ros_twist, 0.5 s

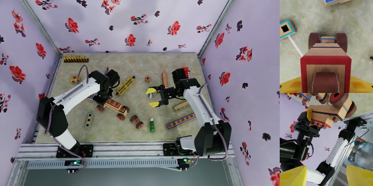R 220 -115 236, -6 92 -38, -86 -24 -44, 48. L 267 147 123, 9 19 -98, 87 -49 -1, 31. Camera -121 -44 912, 48 -3 -88, -2 -100 2

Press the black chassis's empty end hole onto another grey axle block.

right_twist: {linear: {x: 0.000, y: 0.000, z: 0.000}, angular: {x: 0.00, y: 0.00, z: 0.00}}
right_gripper: {position: 0.048}
left_twist: {linear: {x: -0.009, y: -0.017, z: -0.027}, angular: {x: 0.01, y: -0.01, z: -0.03}}
left_gripper: {position: 0.000}
